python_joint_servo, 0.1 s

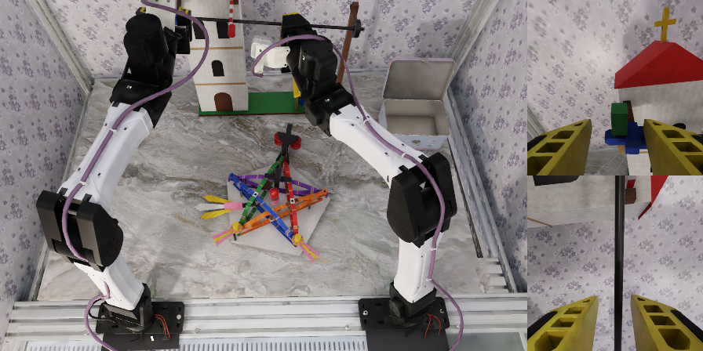R joints 29 111 97 17 14 -85, 547 -46 373, 96 26 4, -1 -9 100, 30. L joints -18 99 98 -1 -17 6, 535 203 424, 100 2 -4, 1 -99 -11, 48. Camera -152 2 953, 49 1 -87, -1 -100 -2
right.servo_j([0.504, 1.932, 1.686, 0.290, 0.247, -1.490])
right.gripper.move(0.030)
left.servo_j([-0.308, 1.732, 1.707, -0.015, -0.294, 0.107])
left.gripper.move(0.048)

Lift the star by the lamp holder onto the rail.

right.servo_j([0.503, 1.772, 1.499, 0.254, 0.254, -1.427])
left.servo_j([-0.351, 1.616, 1.606, -0.041, -0.315, 0.155])
left.gripper.move(0.049)
